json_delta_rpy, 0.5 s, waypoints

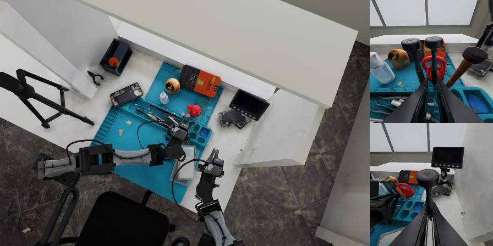R 355 -193 138, 97 14 -19, 14 -99 -1, 10. L 437 -31 60, 98 0 -18, 0 -100 1, 19. Camera 236 -111 1098, 18 8 -98, 42 -91 0

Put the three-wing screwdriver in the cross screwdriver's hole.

{"right": {"position": {"x": 0.1, "y": 0.4, "z": -0.2}, "rotation": {"roll": 0.4, "pitch": -0.2, "yaw": -0.5}, "grip": 0.00}, "left": {"position": {"x": 12.5, "y": -3.0, "z": 0.5}, "rotation": {"roll": -0.7, "pitch": 0.0, "yaw": -0.6}, "grip": 0.18}}
